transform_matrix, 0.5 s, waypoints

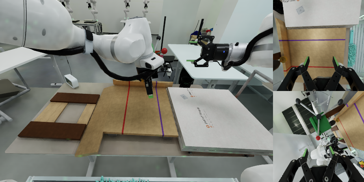R 505 -258 381, 36 92 -14, -39 2 -92, 82. L 404 -79 193, -1 -26 -97, -100 4 0, 82. Camera -72 8 576, 79 -3 -62, -1 -100 3
right matrix: 0.846 -0.389 0.364 0.505 -0.389 0.016 0.921 -0.258 -0.364 -0.921 -0.138 0.381; gripper: 0.082
left matrix: -0.039 -0.999 -0.010 0.404 -0.966 0.040 -0.256 -0.079 0.256 -0.001 -0.967 0.193; gripper: 0.082

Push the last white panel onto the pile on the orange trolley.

right matrix: 0.846 -0.390 0.364 0.505 -0.390 0.014 0.921 -0.258 -0.364 -0.921 -0.140 0.380
left matrix: -0.040 -0.999 -0.011 0.404 -0.966 0.041 -0.254 -0.077 0.254 0.000 -0.967 0.193
